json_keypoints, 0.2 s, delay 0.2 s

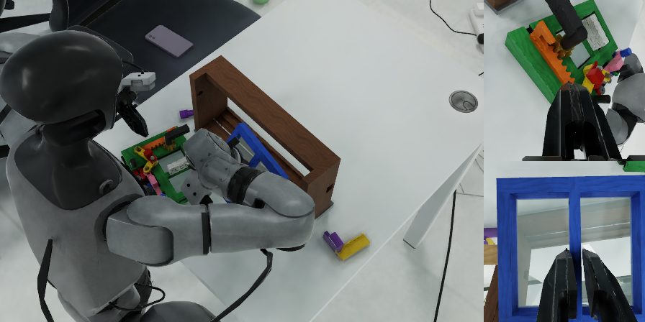R 250 -77 126, 45 -4 -89, 20 98 6, 10. L 215 169 58, 2 -78 -63, -71 -46 54, 0. Camera -168 -475 1054, 40 38 -84, 69 -72 0
{"right": {"points": [195.1, -72.8, 232.7, 246.6, -91.8, 125.0, 252.7, -62.5, 126.9]}, "left": {"points": [212.8, 262.3, 133.7, 208.0, 164.5, 63.7, 222.1, 173.6, 52.8]}}

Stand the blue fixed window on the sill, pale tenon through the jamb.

{"right": {"points": [199.4, -59.7, 202.6, 268.2, -75.7, 105.1, 270.1, -55.8, 105.2]}, "left": {"points": [212.9, 262.4, 133.7, 208.0, 164.6, 63.6, 222.1, 173.7, 52.8]}}
